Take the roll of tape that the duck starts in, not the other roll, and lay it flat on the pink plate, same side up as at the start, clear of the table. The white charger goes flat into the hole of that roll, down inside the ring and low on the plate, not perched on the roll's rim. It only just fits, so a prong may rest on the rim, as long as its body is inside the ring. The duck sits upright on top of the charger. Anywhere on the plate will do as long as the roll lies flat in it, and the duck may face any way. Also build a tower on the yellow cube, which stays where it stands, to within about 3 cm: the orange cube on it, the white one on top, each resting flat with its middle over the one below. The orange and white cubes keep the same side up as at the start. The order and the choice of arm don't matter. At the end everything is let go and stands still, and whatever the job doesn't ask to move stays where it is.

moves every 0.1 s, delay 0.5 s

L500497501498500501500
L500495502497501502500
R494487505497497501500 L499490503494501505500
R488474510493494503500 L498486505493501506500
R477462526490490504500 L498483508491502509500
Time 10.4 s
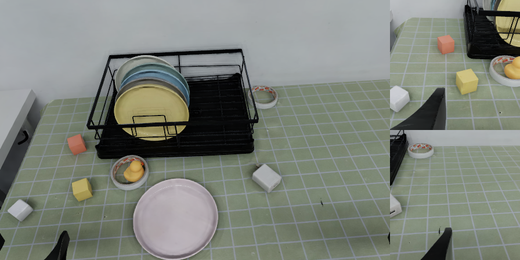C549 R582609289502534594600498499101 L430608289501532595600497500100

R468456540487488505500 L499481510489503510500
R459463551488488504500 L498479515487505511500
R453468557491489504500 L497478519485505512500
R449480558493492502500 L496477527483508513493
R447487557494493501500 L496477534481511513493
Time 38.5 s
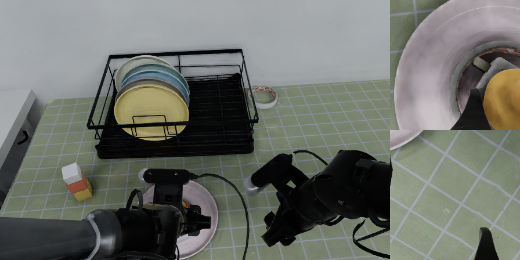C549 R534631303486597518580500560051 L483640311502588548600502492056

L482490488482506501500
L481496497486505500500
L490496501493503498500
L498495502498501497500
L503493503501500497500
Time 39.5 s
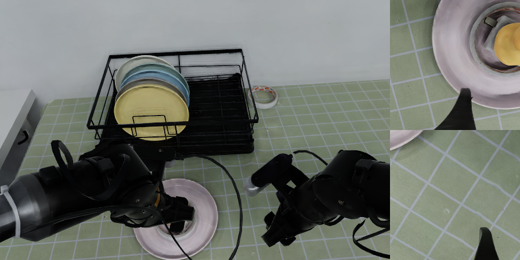C549 R534631303486597518580500560051 L476622302501597523598503482066

L501498501
hold
hold
hold
hold
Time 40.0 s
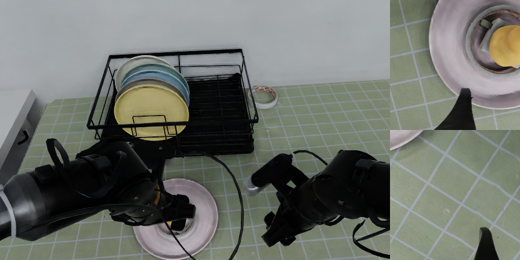C549 R534631303486597518580500560051 L477621302503597523598501483066

hold
hold
hold
hold
hold
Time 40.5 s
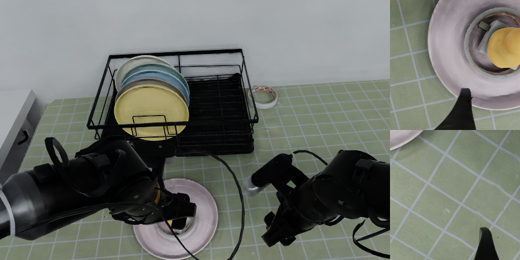C549 R534631303486597518580500560051 L478620302504597523599500483066

hold
hold
hold
hold
hold
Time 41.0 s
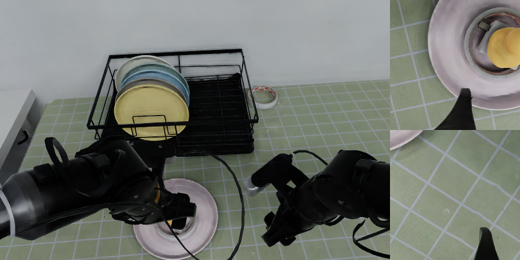C549 R534631303486597518580500560051 L478620302504597523599500483066

done
